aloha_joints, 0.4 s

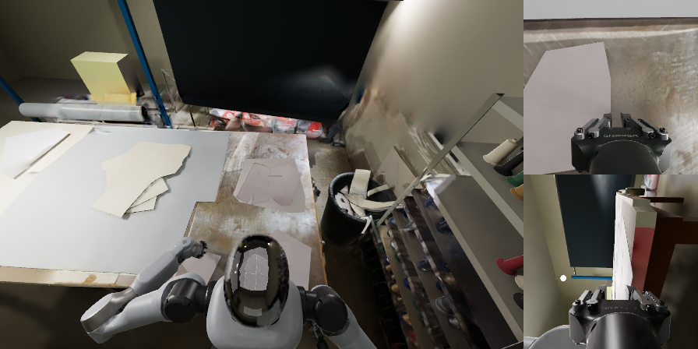R joints -125 47 1 78 113 11 -83, 55 -260 36, 92 40 0, 1 0 -100, 34. L joints 99 -29 -31 -121 -146 -19 -56, 338 325 14, 34 -7 -94, 92 -17 35, 17. Camera -130 -2 1260, 66 1 -75, 6 -100 3
[1.728, -0.499, -0.533, -2.114, -2.540, -0.330, -0.974, 0.17, -2.186, 0.813, 0.012, 1.360, 1.980, 0.192, -1.457, 0.33]

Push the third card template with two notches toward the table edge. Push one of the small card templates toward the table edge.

[1.838, -0.520, -0.615, -2.146, -2.524, -0.311, -0.962, 0.18, -2.208, 0.845, 0.067, 1.360, 1.935, 0.160, -1.444, 0.34]
